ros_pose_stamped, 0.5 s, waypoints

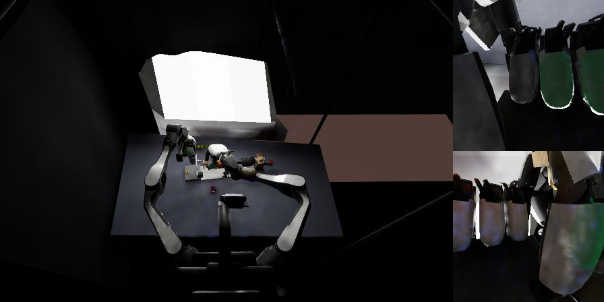R 491 119 132, -9 82 -56, -99 -11 -1, 16, tips 30 94 69, 32 52 72, 19 75 5, 35 73 -7, 50 72 -24. L 492 189 141, -49 -68 -54, 66 12 -74, 18, tips 39 -99 65, 37 -55 68, 19 -76 8, 34 -74 -5, 46 -74 -24. Camera -182 24 1294, 54 -1 -84, 0 -100 1
right_pose: {position: {x: 0.4907, y: 0.1188, z: 0.1319}, orientation: {x: -0.659, y: 0.588, z: 0.346, w: 0.315}}
right_gripper: {position: 0.0157}
right_thumb: {thumb_x: 0.0297, thumb_y: 0.0944, thumb_z: 0.0687}
right_index: {index_x: 0.0317, index_y: 0.0521, index_z: 0.0723}
right_middle: {middle_x: 0.0192, middle_y: 0.0753, middle_z: 0.0049}
right_ring: {ring_x: 0.0352, ring_y: 0.0730, ring_z: -0.0073}
right_little: {little_x: 0.0497, little_y: 0.0721, little_z: -0.0241}
left_pose: {position: {x: 0.4918, y: 0.1889, z: 0.1410}, orientation: {x: -0.461, y: -0.748, z: 0.477, w: 0.031}}
left_gripper: {position: 0.0176}
left_thumb: {thumb_x: 0.0385, thumb_y: -0.0993, thumb_z: 0.0652}
left_index: {index_x: 0.0374, index_y: -0.0555, index_z: 0.0676}
left_middle: {middle_x: 0.0191, middle_y: -0.0759, middle_z: 0.0080}
left_ring: {ring_x: 0.0341, ring_y: -0.0735, ring_z: -0.0054}
left_little: {little_x: 0.0459, little_y: -0.0738, little_z: -0.0240}

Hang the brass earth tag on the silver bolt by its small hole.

right_pose: {position: {x: 0.4987, y: 0.1209, z: 0.1239}, orientation: {x: -0.649, y: 0.590, z: 0.359, w: 0.321}}
right_gripper: {position: 0.0000}
right_ring: {ring_x: 0.0353, ring_y: 0.0730, ring_z: -0.0072}
left_pose: {position: {x: 0.4918, y: 0.1890, z: 0.1410}, orientation: {x: -0.462, y: -0.745, z: 0.481, w: 0.027}}
left_gripper: {position: 0.0000}
left_thumb: {thumb_x: 0.0386, thumb_y: -0.0998, thumb_z: 0.0652}
left_index: {index_x: 0.0375, index_y: -0.0553, index_z: 0.0676}
left_little: {little_x: 0.0458, little_y: -0.0737, little_z: -0.0241}
